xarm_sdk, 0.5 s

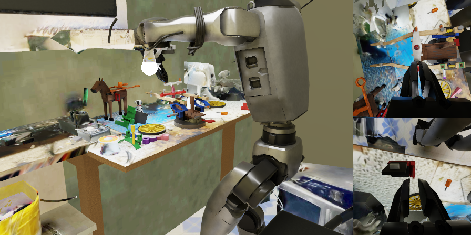R 168 -255 64, 0 4 -100, -19 98 4, 14. L 320 50 141, -13 -49 -86, -97 24 1, 4. Camera -363 749 302, 64 -71 -29, -74 -67 0
right.set_servo_cartesian([168.3, -255.3, 64.5, 177.5, 0.7, -169.3])
right.set_gripper_position(141)
left.set_servo_cartesian([320.1, 50.0, 141.3, 179.1, -30.8, -103.5])
left.set_gripper_position(38)

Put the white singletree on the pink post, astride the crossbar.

right.set_servo_cartesian([168.4, -255.0, 64.4, 177.6, 0.7, -169.2])
right.set_gripper_position(156)
left.set_servo_cartesian([318.9, 49.1, 130.6, 179.3, -30.8, -103.6])
left.set_gripper_position(0)
